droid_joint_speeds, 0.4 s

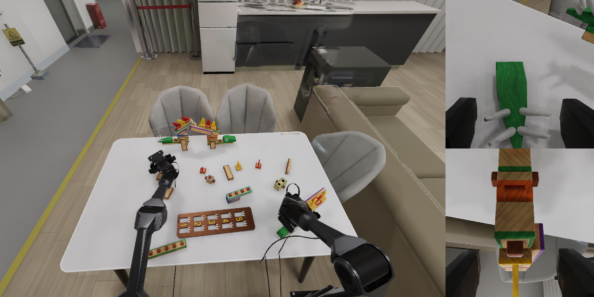R joints 18 88 -47 -55 57 -68, 312 -344 133, 36 -60 -71, 86 50 0, 60. L joints -4 160 -137 67 35 -88, 684 347 29, 75 46 -47, 56 -82 8, 67. Camera -68 23 907, 69 -3 -72, -5 -100 0

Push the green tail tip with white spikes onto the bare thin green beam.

[0.00, 0.00, 0.00, 0.00, 0.00, 0.00, 0.24, 0.01, -0.07, 0.14, 0.10, -0.04, -0.11, 0.86]
